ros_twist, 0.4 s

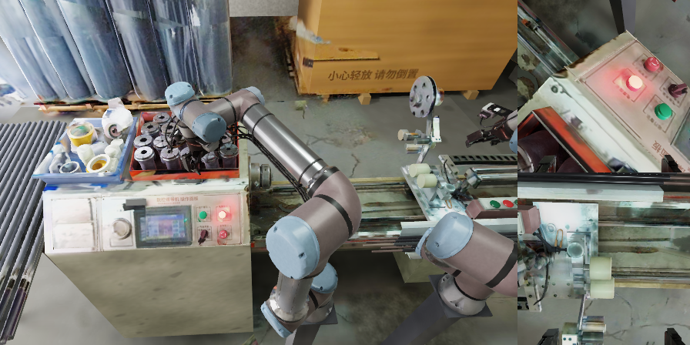R 374 -341 582, 48 -1 -88, -1 100 -1, 87. L 327 637 561, 11 -12 -99, -68 71 -17, 87. Camera -427 496 1288, 70 -3 -71, -4 -100 0

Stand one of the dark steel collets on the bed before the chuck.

right_twist: {linear: {x: 0.000, y: 0.000, z: 0.000}, angular: {x: 0.00, y: 0.00, z: 0.00}}
right_gripper: {position: 0.087}
left_twist: {linear: {x: 0.156, y: -0.054, z: 0.090}, angular: {x: 0.16, y: 0.15, z: 0.33}}
left_gripper: {position: 0.088}
